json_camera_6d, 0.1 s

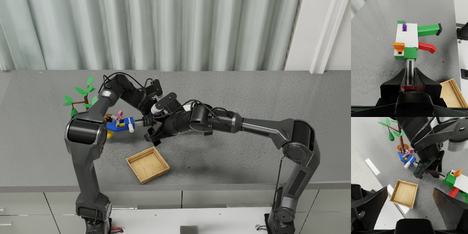R -47 38 1211, -55 19 81, 68 -45 57, 98. L -50 -3 1354, 61 46 65, 23 68 -69, 20. Camera 1065, 0 -71 -70
{"right": {"position": [-0.047, 0.038, 1.211], "rotation": [-0.474, -0.872, -0.123, 0.684, -0.453, 0.572], "gripper": 0.098}, "left": {"position": [-0.050, -0.003, 1.354], "rotation": [0.758, -0.571, -0.315, 0.226, 0.683, -0.695], "gripper": 0.020}}

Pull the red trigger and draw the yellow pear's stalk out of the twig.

{"right": {"position": [-0.008, 0.009, 1.213], "rotation": [-0.282, -0.959, 0.004, 0.796, -0.231, 0.560], "gripper": 0.099}, "left": {"position": [-0.050, -0.004, 1.354], "rotation": [0.758, -0.571, -0.315, 0.226, 0.684, -0.694], "gripper": 0.000}}
